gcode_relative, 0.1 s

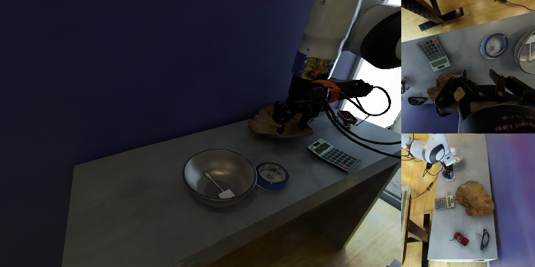R 435 279 133, 9 -3 -100, 27 96 -1, 70. Camera 138 763 436, 74 -43 -53, -51 -86 -2

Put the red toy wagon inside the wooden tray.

G91 G1 X1.3 Y-8.6 Z0.1 A0.0 B-0.1 C-0.4 S70.2
